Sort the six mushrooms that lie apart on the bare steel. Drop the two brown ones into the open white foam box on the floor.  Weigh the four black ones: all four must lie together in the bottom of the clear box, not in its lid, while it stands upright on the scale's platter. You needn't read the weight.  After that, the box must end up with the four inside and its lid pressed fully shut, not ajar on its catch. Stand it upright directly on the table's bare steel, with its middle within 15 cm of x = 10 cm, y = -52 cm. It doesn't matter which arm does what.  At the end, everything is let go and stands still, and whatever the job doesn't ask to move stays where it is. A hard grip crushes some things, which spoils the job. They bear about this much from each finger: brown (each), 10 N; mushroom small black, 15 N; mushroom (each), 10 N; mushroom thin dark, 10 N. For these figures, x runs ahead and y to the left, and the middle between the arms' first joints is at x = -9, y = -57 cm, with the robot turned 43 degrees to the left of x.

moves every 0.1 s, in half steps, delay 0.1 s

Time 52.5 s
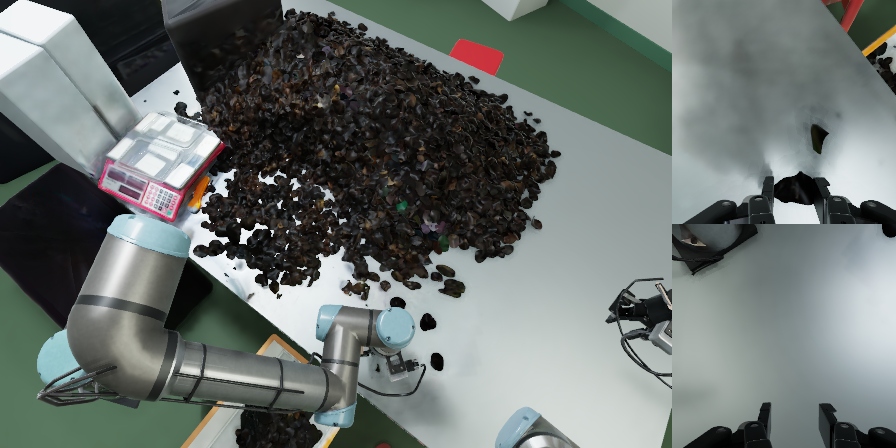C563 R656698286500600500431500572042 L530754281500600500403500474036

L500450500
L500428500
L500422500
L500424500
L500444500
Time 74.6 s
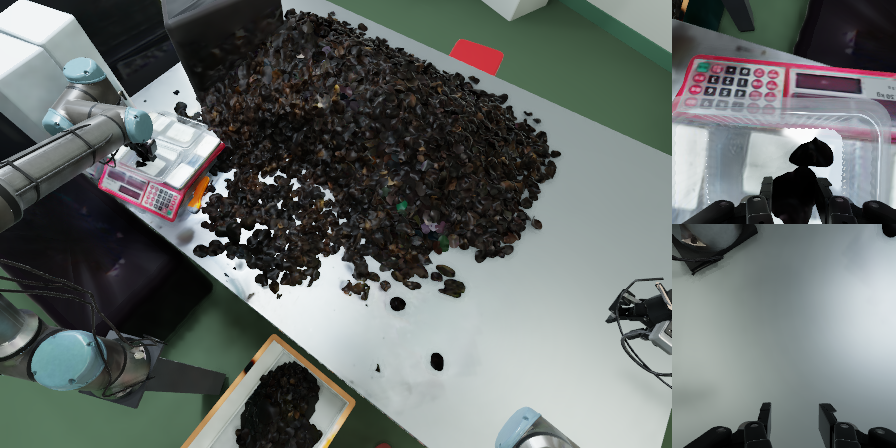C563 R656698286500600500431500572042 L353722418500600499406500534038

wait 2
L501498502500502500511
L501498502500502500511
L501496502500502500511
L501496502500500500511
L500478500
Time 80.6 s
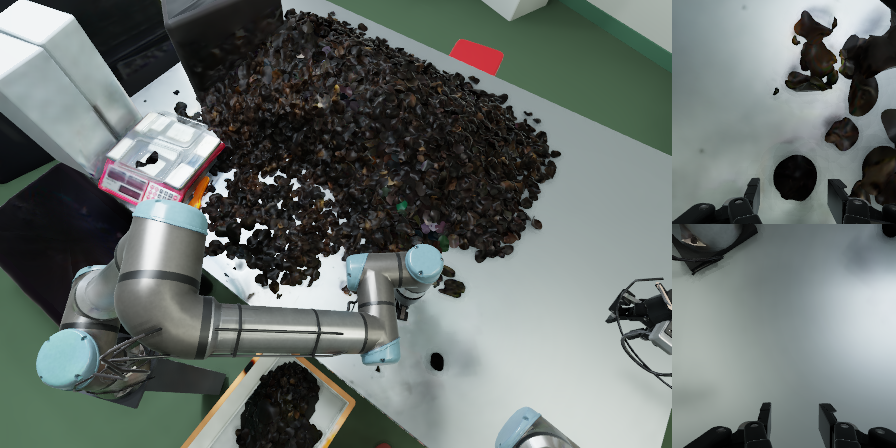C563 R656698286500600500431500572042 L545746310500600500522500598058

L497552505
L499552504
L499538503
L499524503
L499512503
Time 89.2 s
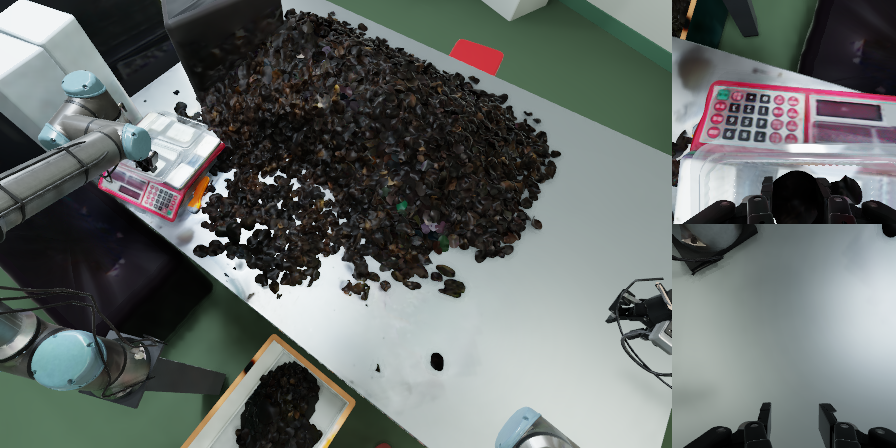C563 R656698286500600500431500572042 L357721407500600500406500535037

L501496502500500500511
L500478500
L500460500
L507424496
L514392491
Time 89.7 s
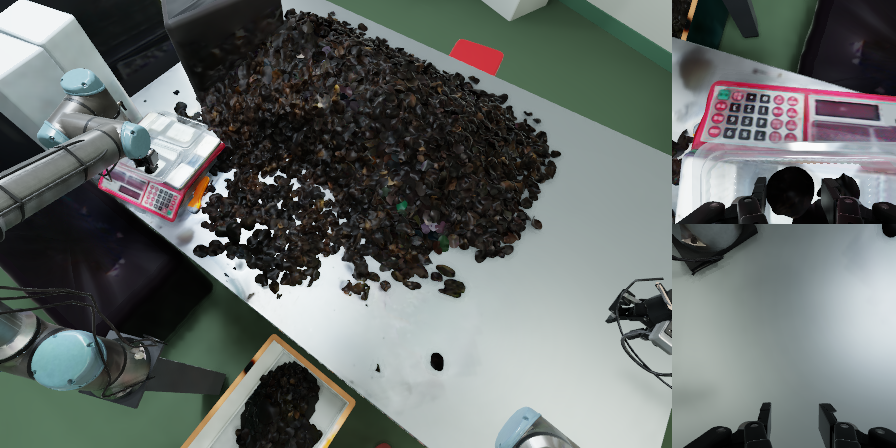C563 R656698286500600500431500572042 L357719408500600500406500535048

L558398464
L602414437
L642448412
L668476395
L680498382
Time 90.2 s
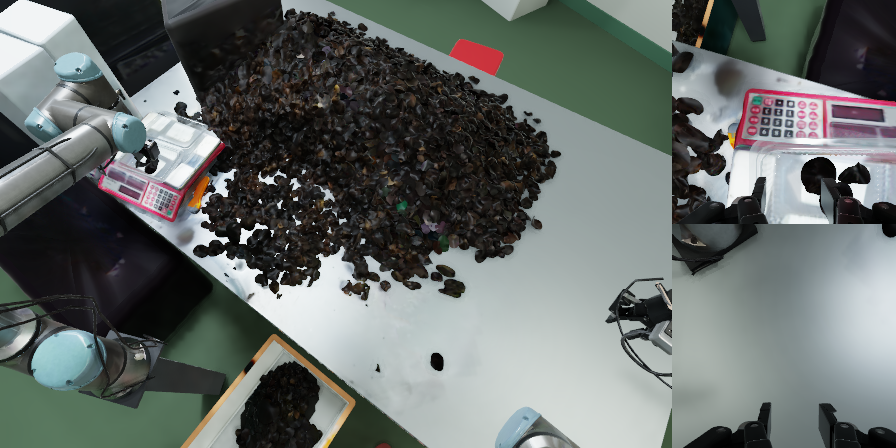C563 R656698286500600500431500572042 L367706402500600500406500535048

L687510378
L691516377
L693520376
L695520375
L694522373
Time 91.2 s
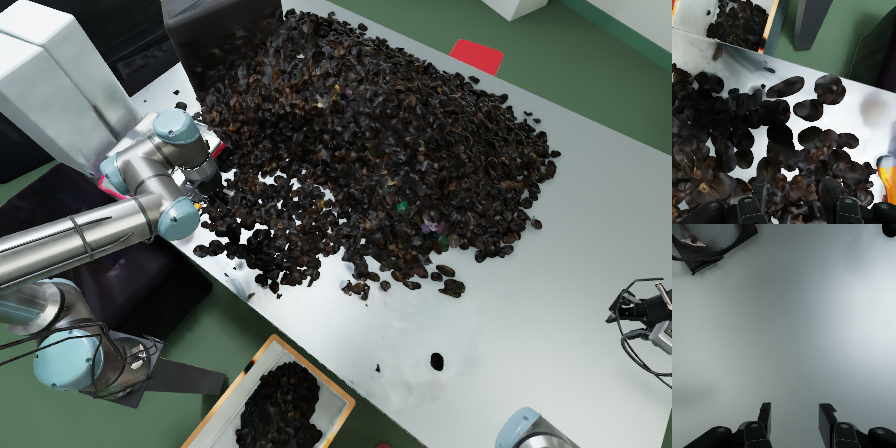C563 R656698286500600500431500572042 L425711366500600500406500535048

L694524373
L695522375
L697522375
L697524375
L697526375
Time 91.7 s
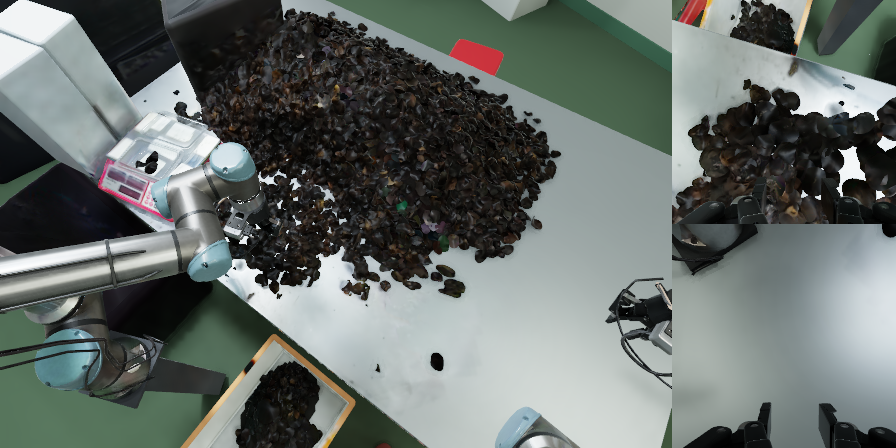C563 R656698286500600500431500572042 L454714347500600500406500535048

L697530375
L695532375
L694534373
L694538373500498500500
L694540373
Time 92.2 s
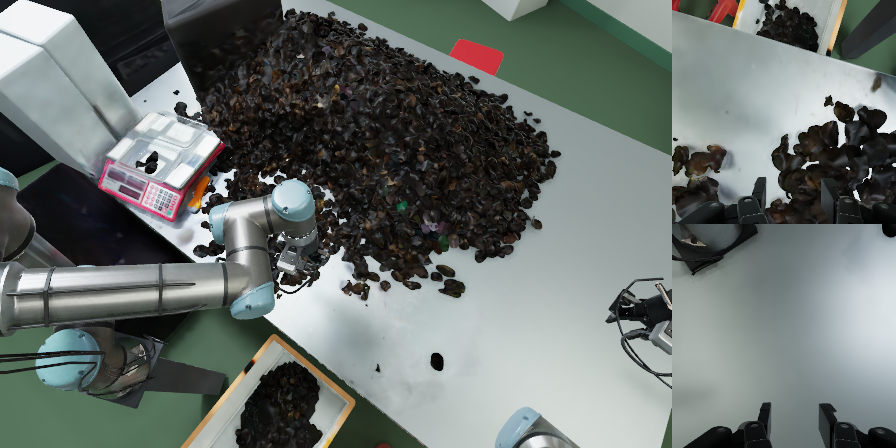C563 R656698286500600500431500572042 L484718329500600500406500535048

L695542375
L693546376
L693548376
L691552377
L691554377
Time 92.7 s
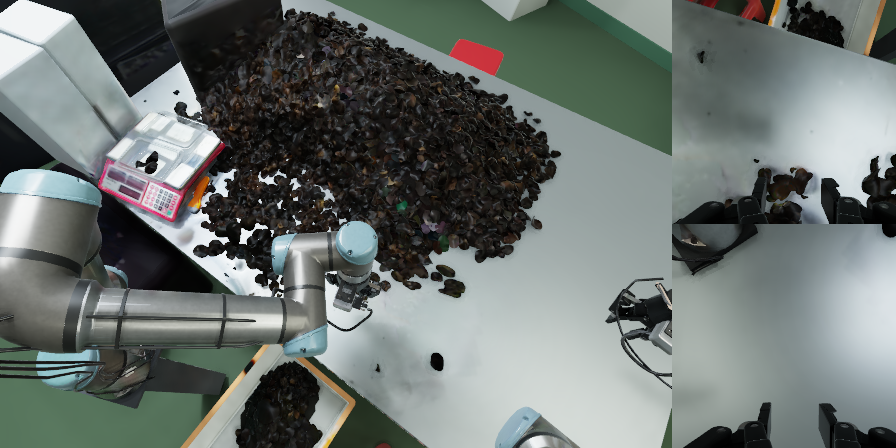C563 R656698286500600500431500572042 L513724311500600500406500534048

L691558377
L689560375
L689560375
L687560378
L673556387
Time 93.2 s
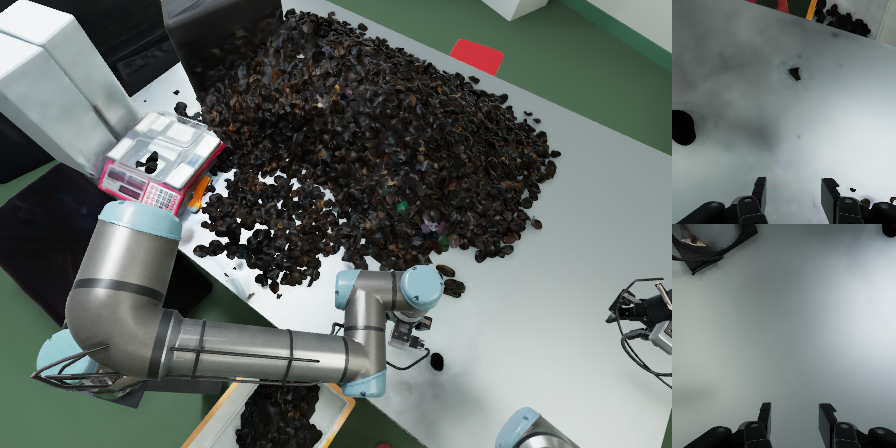C563 R656698286500600500431500572042 L542733293500600500406500534048

L659554395
L631546413
L607538427
L570526450
L543516469
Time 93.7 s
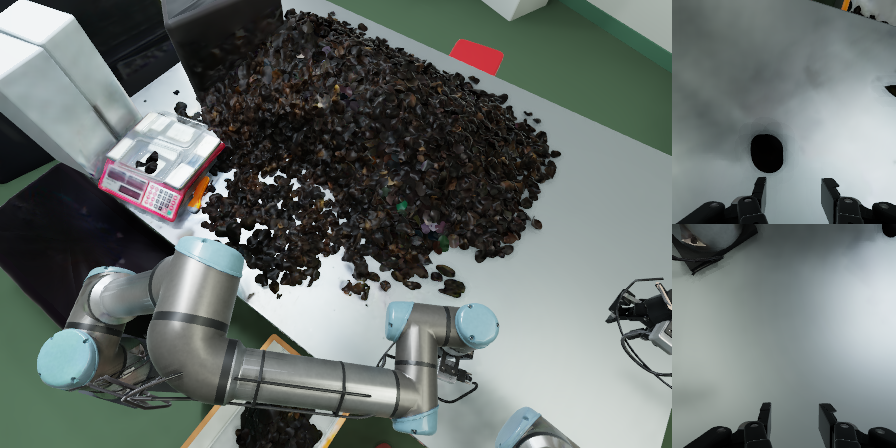C563 R656698286500600500431500572042 L565740278500600500406500534048

L522510482
L510504491
L504504494
L501502496
hold
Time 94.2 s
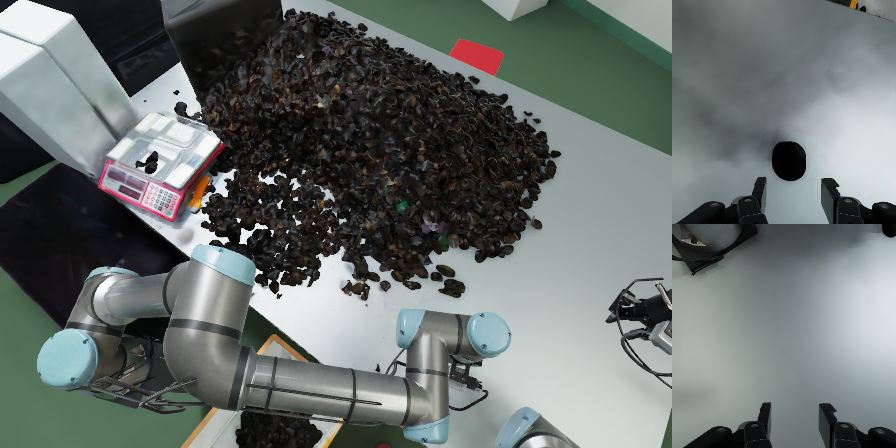C563 R656698286500600500431500572042 L569741276500600500406500534048

hold
hold
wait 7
L501510496
L501522489500498500500
L499536485
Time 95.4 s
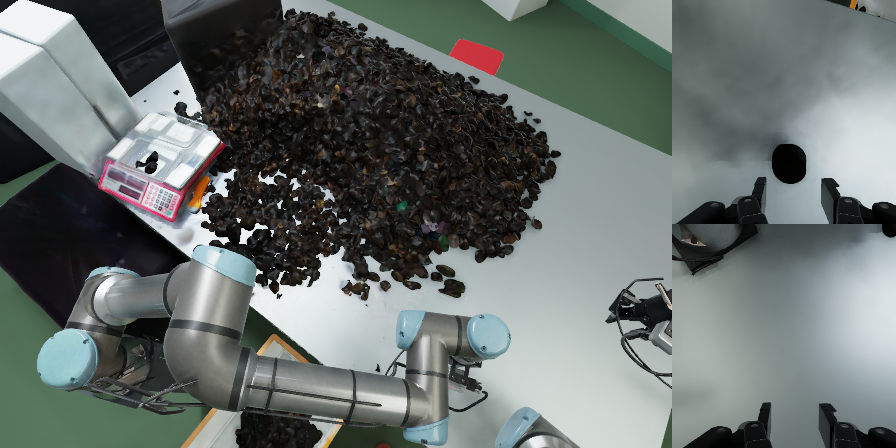C563 R656698286500600500431500572042 L569742275500600500406500534048

L498548482500496500500
L497558484
L498560488
L498560492
L498558494
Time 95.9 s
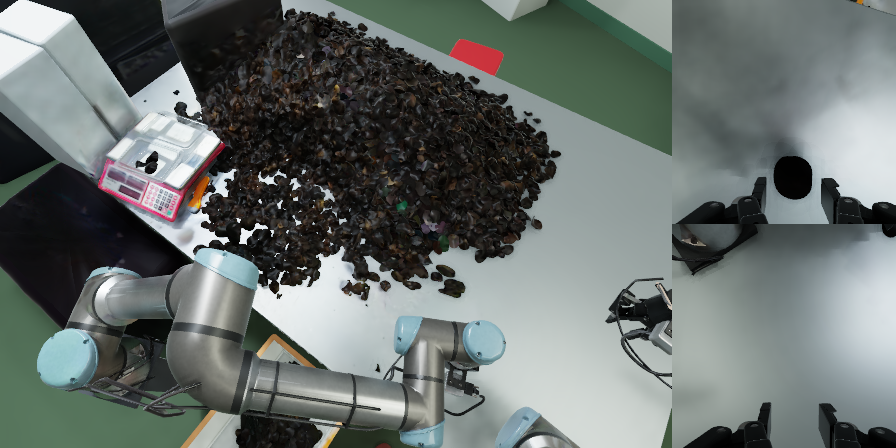C563 R656698286500600500431500572042 L569748273500600500405500532048

L499544496
L499530498
L499520498
L497512499
L497510499
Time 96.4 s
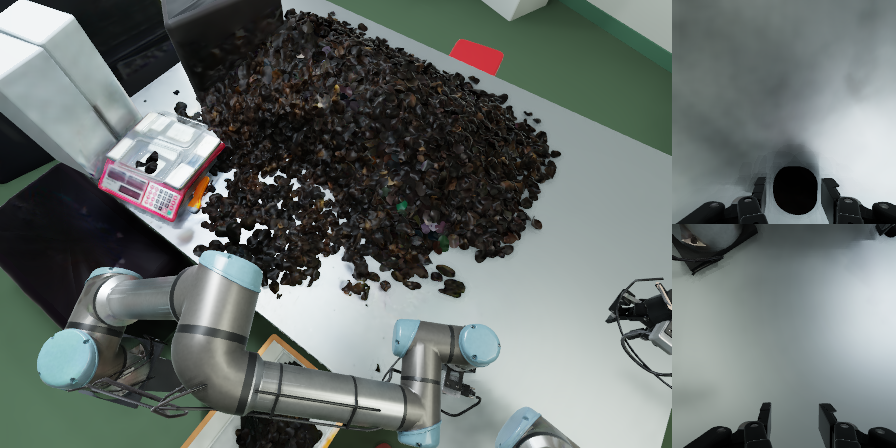C563 R656698286500600500431500572042 L569753273500600500405500532048

L497508499
L497506499
L500504500
hold
hold
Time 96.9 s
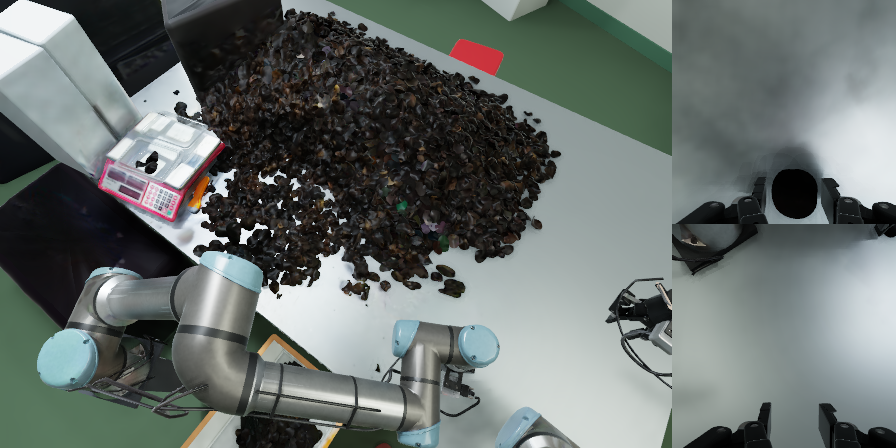C563 R656698286500600500431500572042 L569754273500600500405500532048

hold
hold
hold
L500498500500500500483
L500498500500500500483
L500498500500500500483
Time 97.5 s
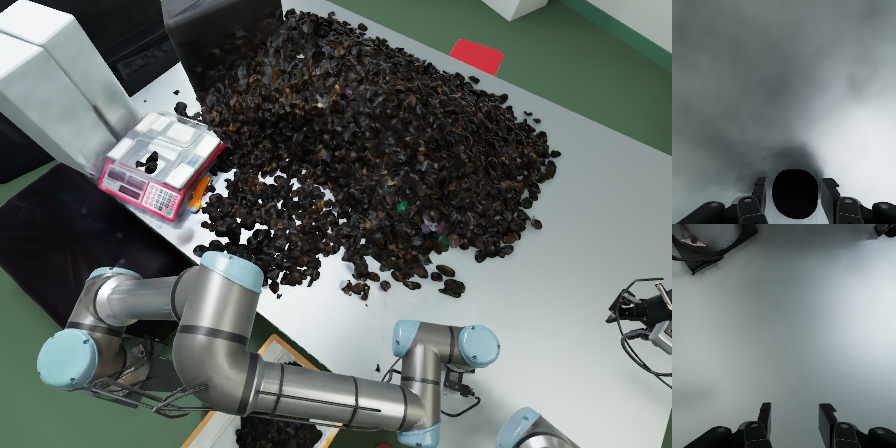C563 R656698286500600500431500572042 L569754273500600500405500532048

hold
L500486500500500500492
L500472500
L500450500
L500428500
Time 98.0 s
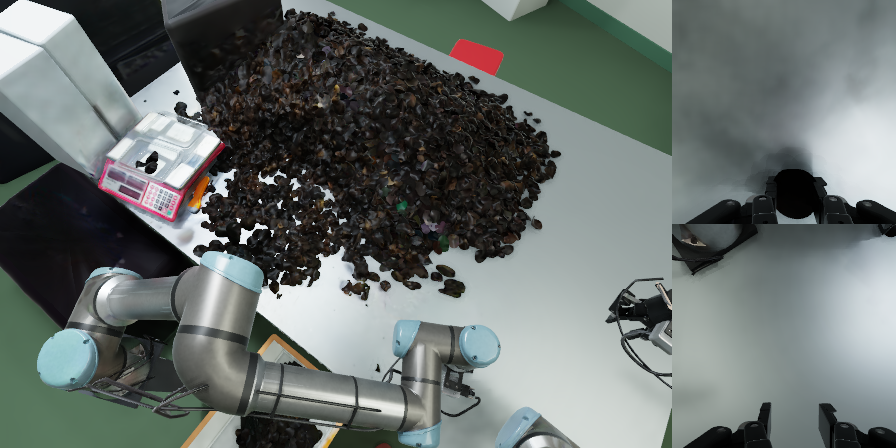C563 R656698286500600500431500572042 L568753273499600500405499532031

L500422500
L500424500
L500444500
L500464500
L502478499
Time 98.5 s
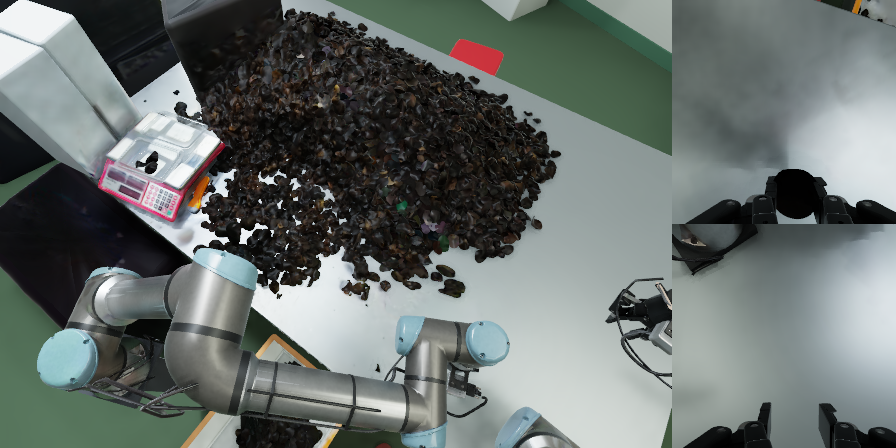C563 R656698286500600500431500572042 L568744273499600500405499532031

L502488499
L502492499
L502494499
L500494500
L500496500
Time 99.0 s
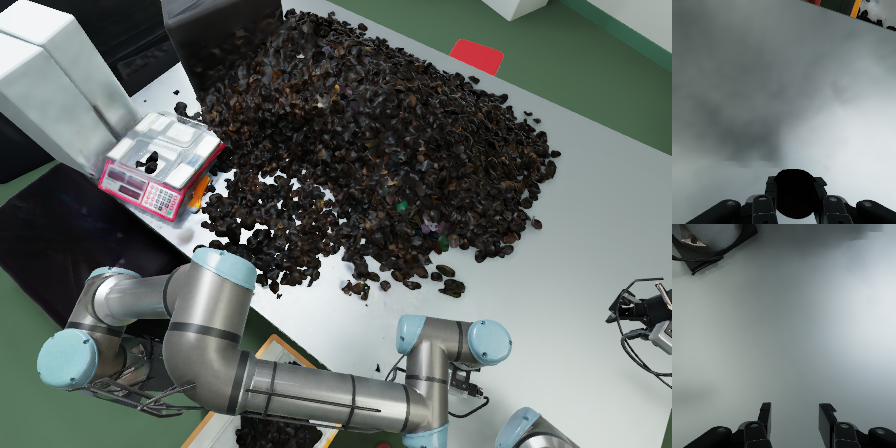C563 R656698286500600500431500572042 L569742273499600500405500532031

hold
hold
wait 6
L487494511
L473490519
L443476540
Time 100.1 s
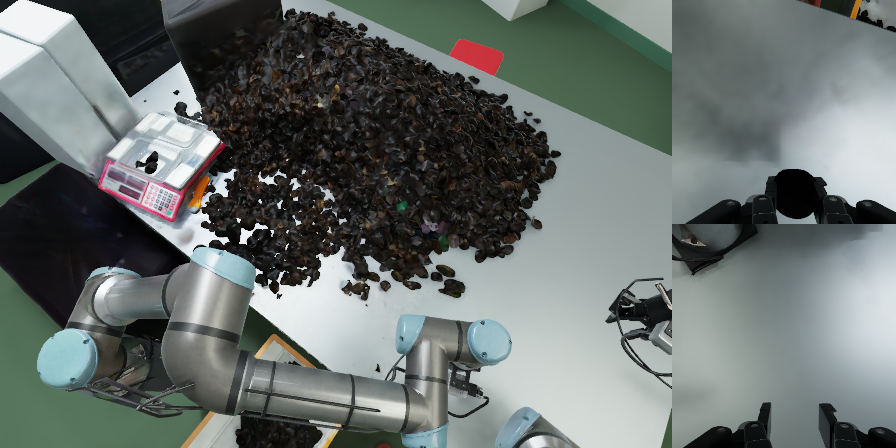C563 R656698286500600500431500572042 L568741273500600500405500532031

L418464558
L388450581
L362440598
L342434610
L332430618
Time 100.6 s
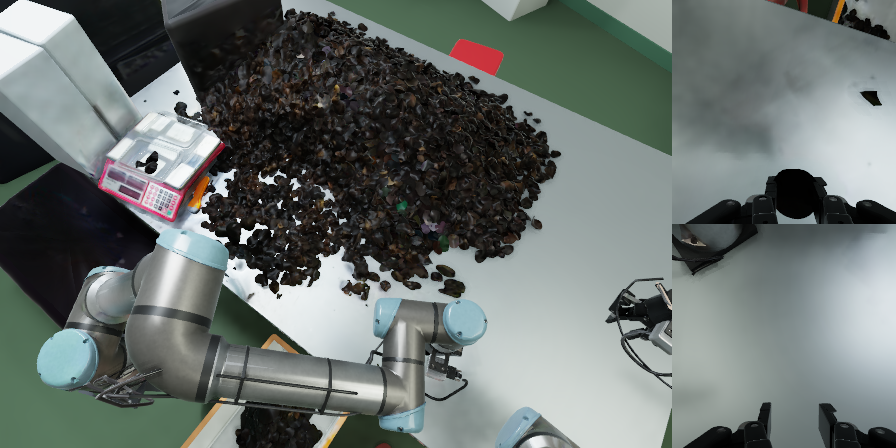C563 R656698286500600500431500572042 L555736282500600500405500532031

L325430620
L322430624
L320432624
L318434625
L318440625
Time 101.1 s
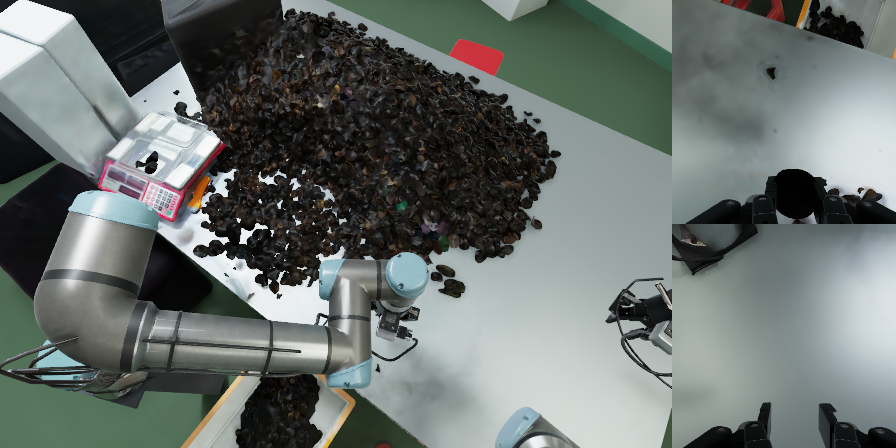C563 R656698286500600500431500572042 L529725300500600500405500532031

L316444625
L316448627500502500500
L316452627
L315456628
L315462628
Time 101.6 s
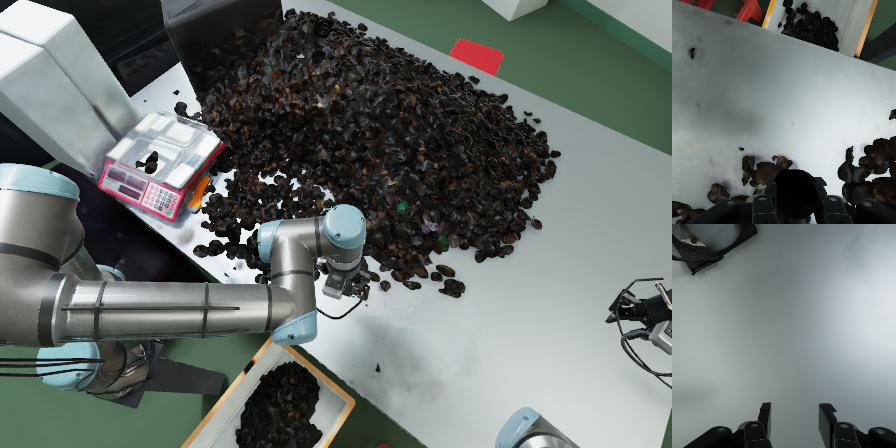C563 R656698286500600500431500572042 L502716319500600500405500532031

L313466629
L310472627
L310476627
L310480627
L310484627
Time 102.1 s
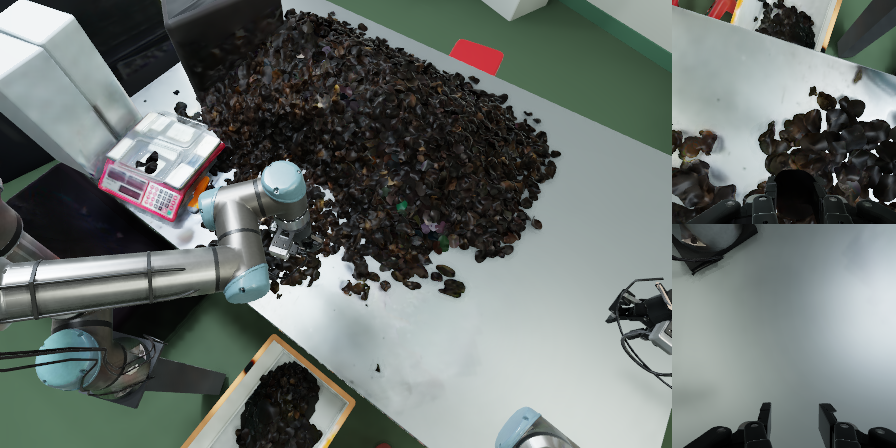C563 R656698286500600500431500572042 L474711339500600500406500533031

L310486627
L310490627500502500500
L310490627
L310492627
L310492627
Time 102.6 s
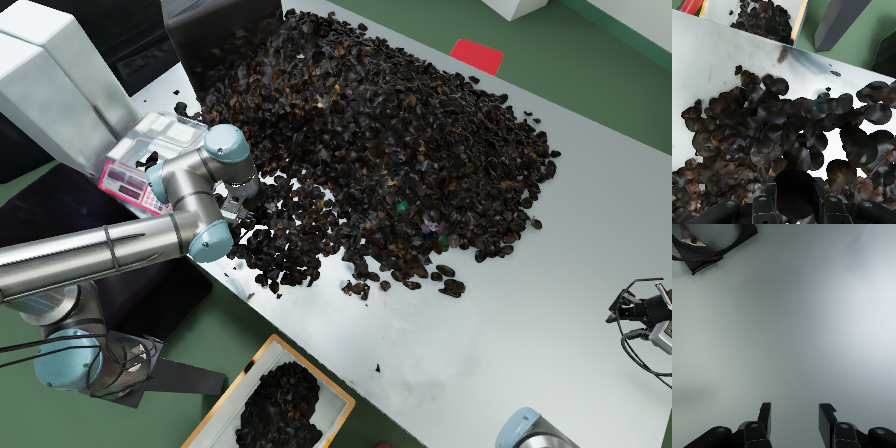C563 R656698286500600500431500572042 L446709359500600500406500533031

L310492627
L308492628
L308492628
L311490629
L311492629
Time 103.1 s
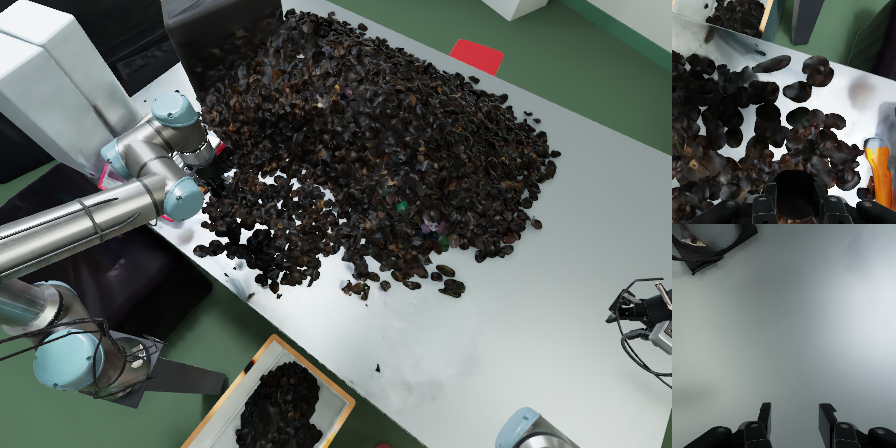C563 R656698286500600500431500572042 L417708378500600500406500534031

L311492629
L311492629498502501500
L311492629
L313494629
L313494629
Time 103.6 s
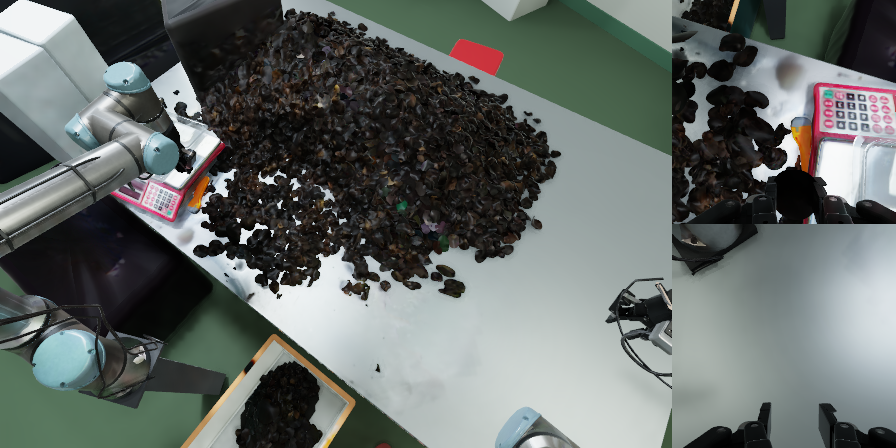C563 R656698286500600500431500572042 L389707398500600500406500534031

L346528603
L381558579
L422576551
L455582529
L476578516
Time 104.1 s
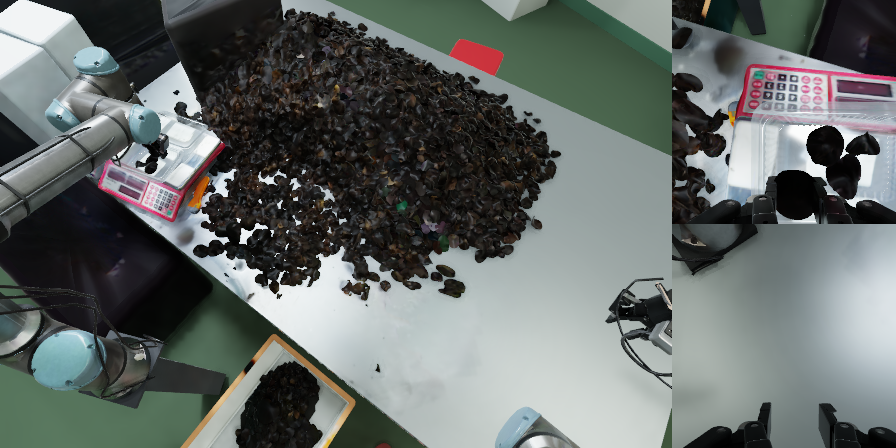C563 R656698286500600500431500572042 L368711412500600500406500535031

L487574506
L494552502
L496534501
L498518501
L500510500
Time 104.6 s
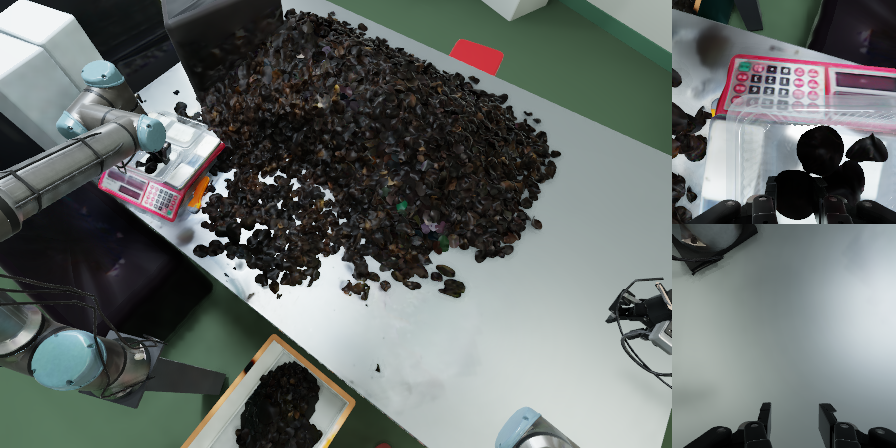C563 R656698286500600500431500572042 L366720414500600500406500535031

L500506500
hold
hold
hold
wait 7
L500498500500500500511
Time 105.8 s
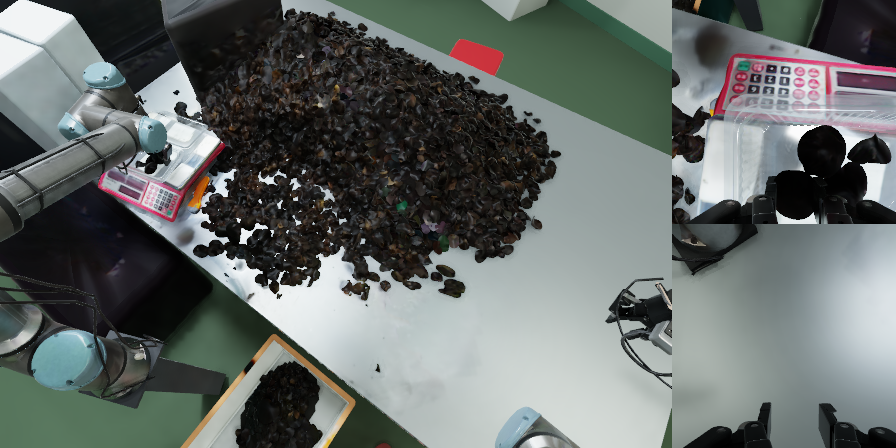C563 R656698286500600500431500572042 L366721414500600499406500535031

L500498500500500500511
L500496500500500500511
L500496500500500500511
L500480500500500500505
L500466500
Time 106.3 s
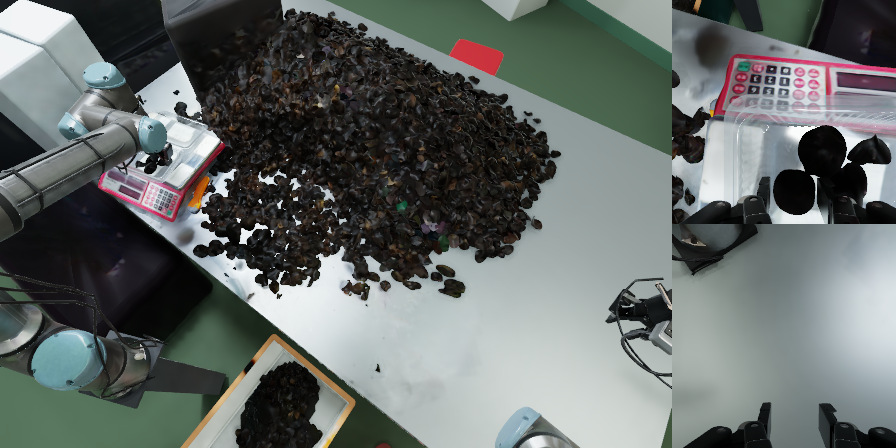C563 R656698286500600500431500572042 L366721414500600499406500535042

L503438497
L508414493
L527426474509500520500
L547442457517500541500
L560468445522500554500
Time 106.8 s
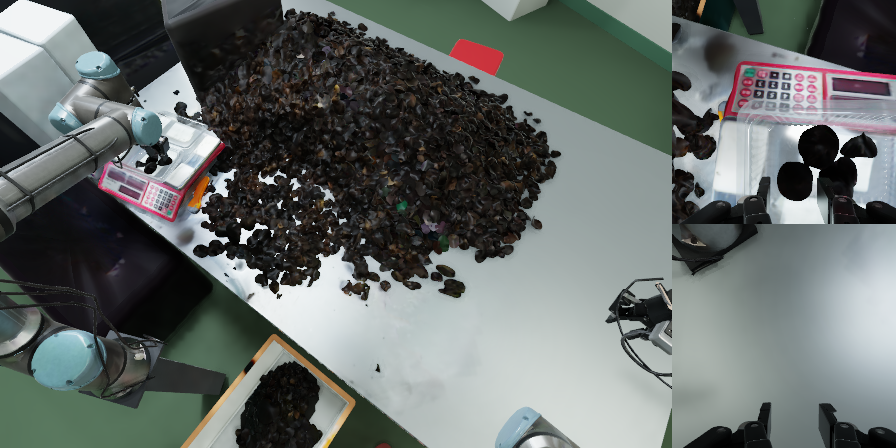C563 R656698286500600500431500572042 L367713413498600500406498534042

L566488437524500561500
L561498442522500554500
L553502449519502546500
L537502465512502532500
L522500478509502520500
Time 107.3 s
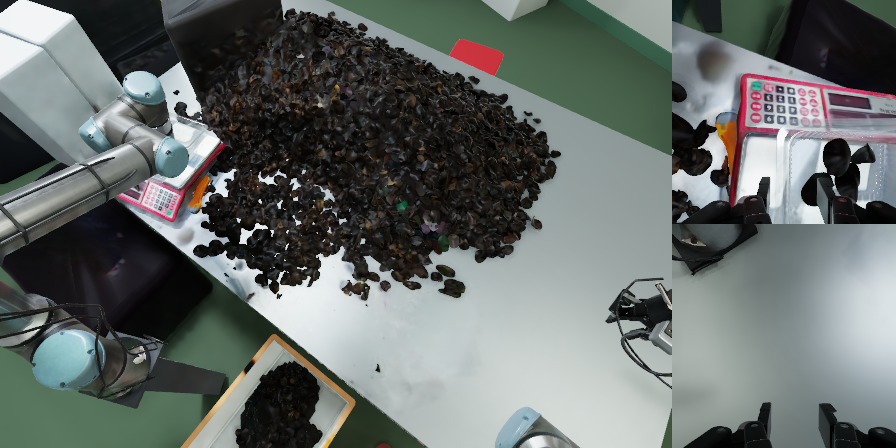C563 R656698286500600500431500572042 L376711404470595510411469533042

L511500490506500511500
L505498496
hold
hold
hold
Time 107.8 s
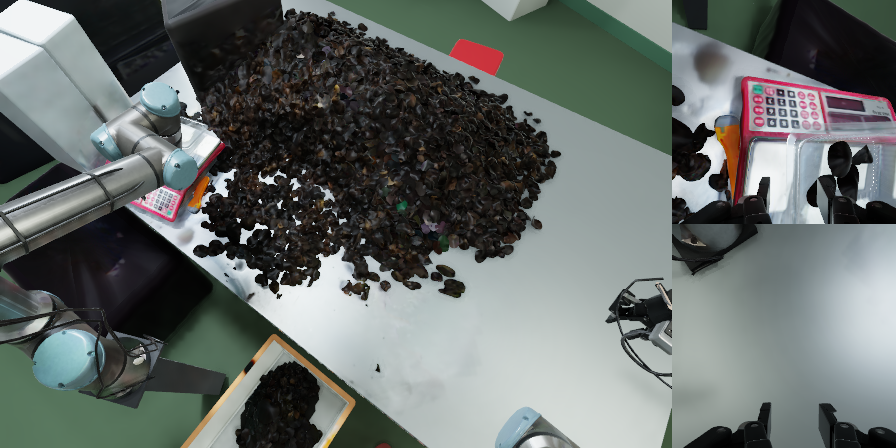C563 R656698286500600500431500572042 L378711402464592513413462532042

hold
hold
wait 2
L495512504500500500493
L490522508500500500493
L485534511500500500493
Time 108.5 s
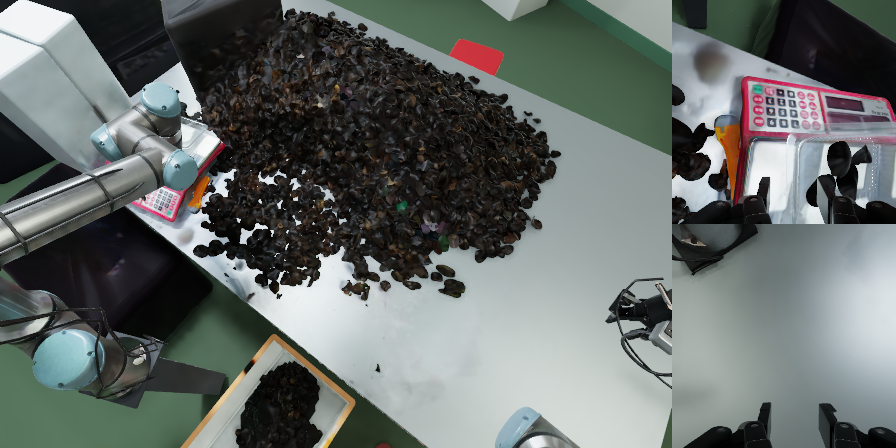C563 R656698286500600500431500572042 L378711402464592513413462532042

L481544513
L478548511
L478550511
L480550509
L480550509
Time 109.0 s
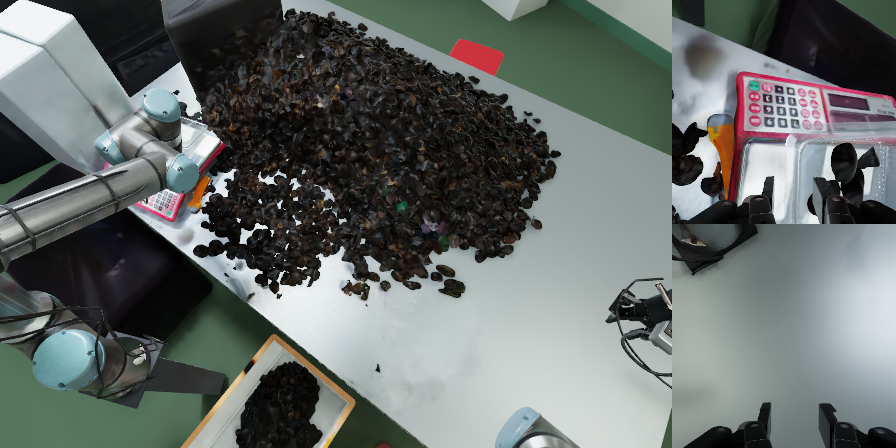C563 R656698286500600500431500572042 L375717404464592513413462532035

L485538507
L489524504
L494514502
L496508501
L498506501
